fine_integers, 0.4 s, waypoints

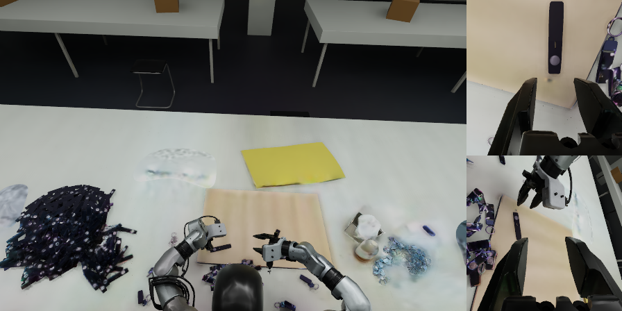R 288 -47 218, 31 84 -44, 77 5 64, 37. L 331 131 71, 8 -24 -97, -95 -32 0, 37. Camera -101 22 1073, 68 4 -73, 8 -100 2
28779,-4692,21774,-13380,-21014,-15160,3716,33080,13122,7128,24177,-17351,3036,3715

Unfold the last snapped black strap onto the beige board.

done
